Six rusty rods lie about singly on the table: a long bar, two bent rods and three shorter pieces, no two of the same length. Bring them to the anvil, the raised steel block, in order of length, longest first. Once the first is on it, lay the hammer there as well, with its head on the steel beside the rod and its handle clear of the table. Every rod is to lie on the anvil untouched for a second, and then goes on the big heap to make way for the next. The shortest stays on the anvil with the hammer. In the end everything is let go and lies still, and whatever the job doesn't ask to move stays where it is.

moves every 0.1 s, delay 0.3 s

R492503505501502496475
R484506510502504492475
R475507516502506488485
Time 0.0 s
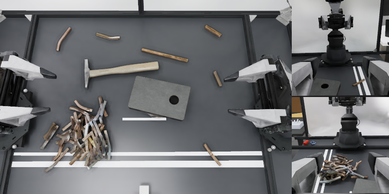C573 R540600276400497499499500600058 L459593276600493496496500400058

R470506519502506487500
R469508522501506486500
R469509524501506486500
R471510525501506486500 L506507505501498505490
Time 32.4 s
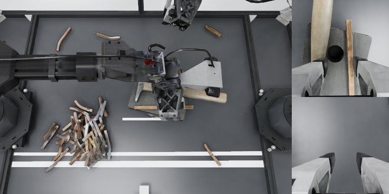C573 R514642351450586507514500599027 L524645287530595500497501400032

L502492494500499497500
L501492494500499497500
L501493495500499497500
L501493495500499497500
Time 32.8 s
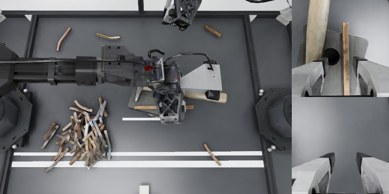C573 R514642351450586507514500599027 L525646286532595500500500400032

L500492497
L499492498
L499491499
L500490498
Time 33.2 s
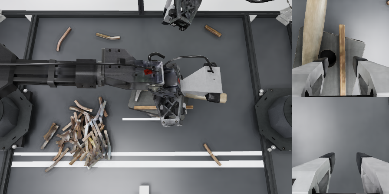C573 R514642351450586507514500599027 L525646285533594501500500400032

L500490498
L499493498
L500496499
hold
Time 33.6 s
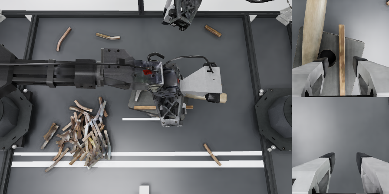C573 R514642351450586507514499599027 L525645284534594501501501400032

hold
hold
hold
hold
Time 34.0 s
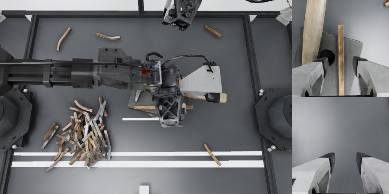C573 R514642351450586507514499599027 L525644284535594501501501400032

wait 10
L492502500
L484505499
L477510498500499500500
L474514498500498500500
L481520498
L490523498
L497523499
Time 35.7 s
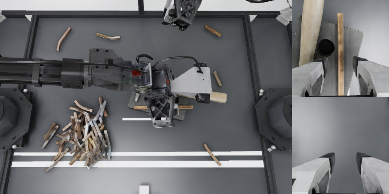C573 R514642351450586507514500599027 L518647284535594501502500400032

L498521499
L499517500
L498514500
L498514500
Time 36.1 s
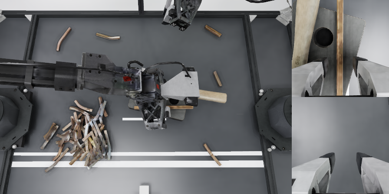C573 R514642351450586507514500599027 L516651284536593501503500400032

L498514500
L498513499
L498513500
L499509500500500502468
L499506499500501501468
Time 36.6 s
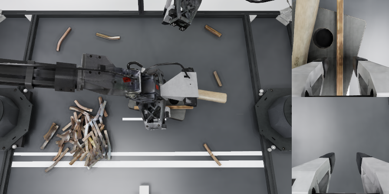C573 R514642351450586507514500599027 L516652284536593501503500400032

L499503499500500500482
L499502500500500500492
L499502499500500501492
L499502499500500501492
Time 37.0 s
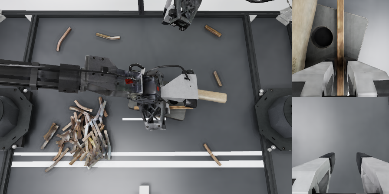C573 R514642351450586507514500599027 L516654284535594501502501400008

L499493499
L499484499
L494472498
L490461498
L481462495500498496492
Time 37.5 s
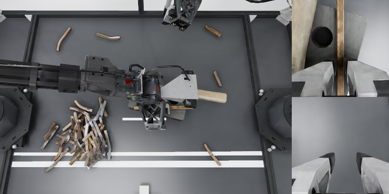C573 R514642351450586507514500599027 L515654283533594501502501400009

L471470493500497496492
L464482491500497497492
L462490492500496498492
L463494492500496497492
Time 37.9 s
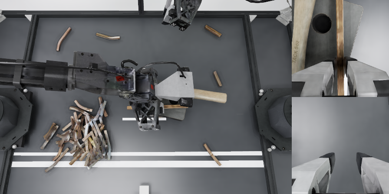C573 R514642351450586507514500599027 L510648282532595502503501400009

L462496493500496498492
L463496493501497498492
L463499492501497498492
L463500492500497498492
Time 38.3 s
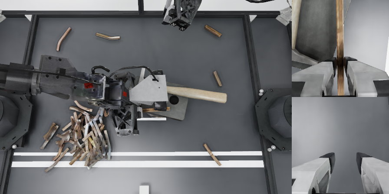C573 R514642351450586507514500599027 L494647279533594503509500400009

L463502493500497498492
L463504493500497498492
L463505493501497499492
L463506492501497499492
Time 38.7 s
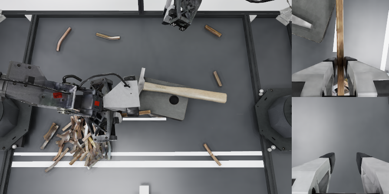C573 R514642351450586507514500599027 L481648276533594504513500401009

L463508492500497499492
L463510493500497499492
L466510494
L477507496
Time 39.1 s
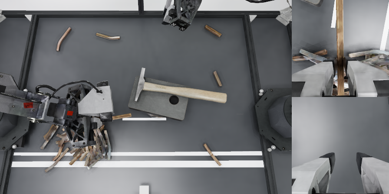C573 R514642351450586507514500599027 L467651273534594506517500402009

L481507497501499501492
L482507497
L483507497501498500492
L489505498
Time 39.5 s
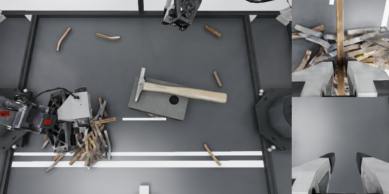C573 R514642351450586507514500599027 L458653271534594506520499402009

L491504499
L492504499
L492504499
L493503500
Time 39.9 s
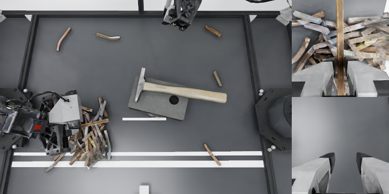C573 R514642351450586507514500599027 L453655270535594507522499402009

L494503500500499501492
L493504500
L495504500
L495503499
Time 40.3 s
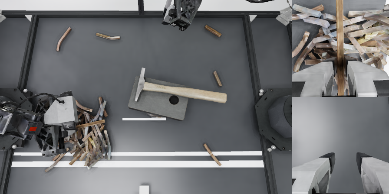C573 R514642351450586507514500599027 L450656269535593507522499402009

L495503500
L497502500
L498503501
hold
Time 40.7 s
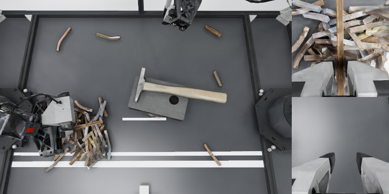C573 R514642351450586507514500599027 L449656269535594507522499403009

L500502501
hold
hold
L499502501
hold
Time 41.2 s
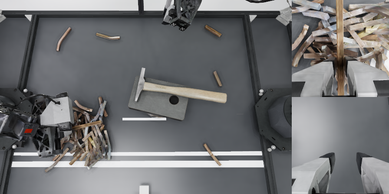C573 R514642351450586507514499599027 L448657269535594507522499403009

hold
hold
hold
hold
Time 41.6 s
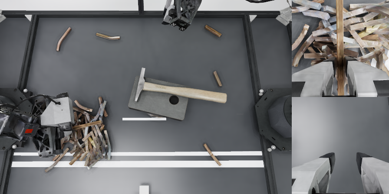C573 R514642351450586507514499599027 L448657269534594507522500403009

L500503500
L501505500
L500505500
L499507500
L499508501
L499507501
L499507500
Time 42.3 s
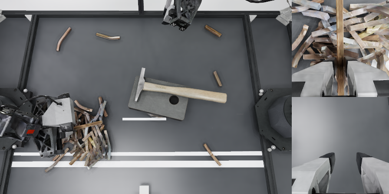C573 R514642351450586507514499599027 L448658269534594507523500403009

L499508500
L499507500
L499508501
L500500500
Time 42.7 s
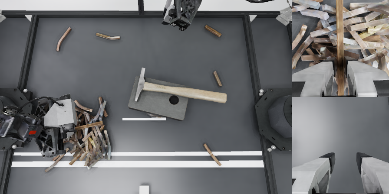C573 R514642351450586507514499599027 L449661269534594507523500403009

L500500500
hold
hold
hold
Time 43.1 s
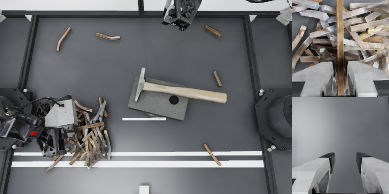C573 R514642351450586507514499599027 L449661269535594507522500403009

L500500500500500500514
L501500500500500499512
L500500500500500500509
hold
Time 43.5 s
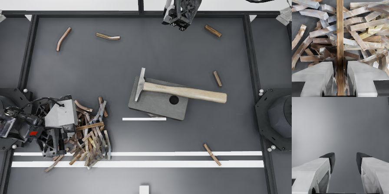C573 R514642351450586507514499599027 L449661269534594507523500403010

hold
hold
L500491501
L500482501
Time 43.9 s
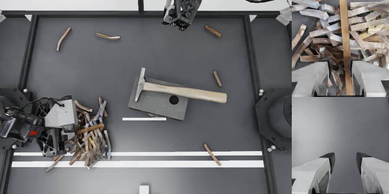C573 R514642351450586507514499599027 L449661269534594507523499403019

L498477511500497499512
L495478521499495500512
L492486532499491501507
L491493537499489501500
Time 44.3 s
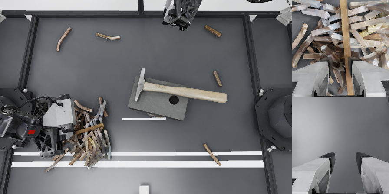C573 R514642351450586507514499599027 L448657270533594508522500402024

L489499538499488501500
L486504539499488502500
L485506539499488503500
L484507539499488503500
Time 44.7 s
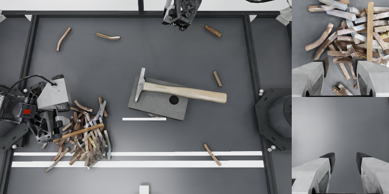C573 R514642351450586507514499599027 L445653282532594511532500405031

L485507538498489502500
L485507538498489502500
L485507538498488502500
L486508538498488502500
